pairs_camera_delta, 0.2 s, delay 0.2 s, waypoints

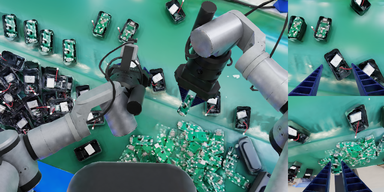R 125 15 1046, -13 49 87, 85 50 -16, 25. L -34 -89 1134, 13 -46 88, 98 20 -4, 68. Camera 1142, 0 -21 -98

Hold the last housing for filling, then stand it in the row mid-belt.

R: position x=+15 y=-16 z=-7 rotation rx=+0.6 ry=-0.6 rz=+2.0 grip=-25 | L: position x=-10 y=+11 z=+28 rotation rx=-0.2 ry=-0.1 rz=-0.9 grip=+1
